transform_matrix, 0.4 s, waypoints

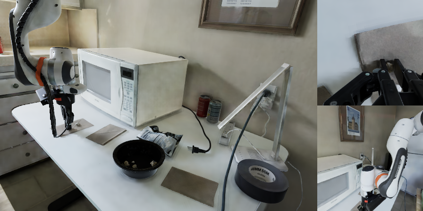R 404 299 18, 0 -1 -100, 20 98 0, 17. Camera 60 -517 471, 71 60 -37, 67 -74 8
matrix: -0.979 0.204 0.001 0.404 0.204 0.979 -0.005 0.299 -0.002 -0.005 -1.000 0.018; gripper: 0.017

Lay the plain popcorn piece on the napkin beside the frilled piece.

matrix: -0.979 0.204 0.002 0.405 0.204 0.979 -0.005 0.299 -0.003 -0.005 -1.000 0.021; gripper: 0.025
